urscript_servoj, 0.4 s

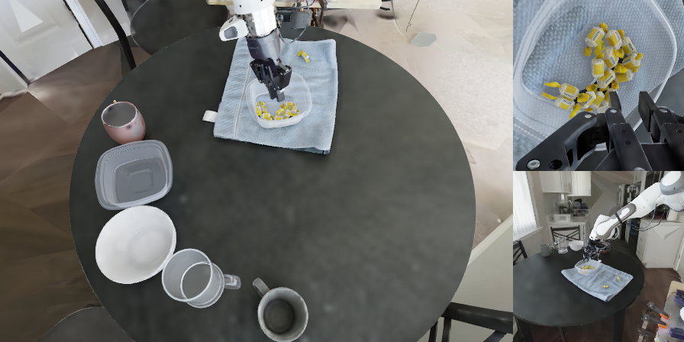R joints 128 -48 -135 -106 -22 153 46, 702 -71 95, 30 27 -92, 67 63 40, 24. Camera 1220 -106 676, -45 -1 -89, -4 100 0
servoj([2.2398, -0.8346, -2.3565, -1.8432, -0.3906, 2.6790, 0.8012])
rq_move(185)

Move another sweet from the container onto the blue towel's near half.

servoj([2.2563, -0.8534, -2.3669, -1.8415, -0.4197, 2.6622, 0.7881])
rq_move(186)
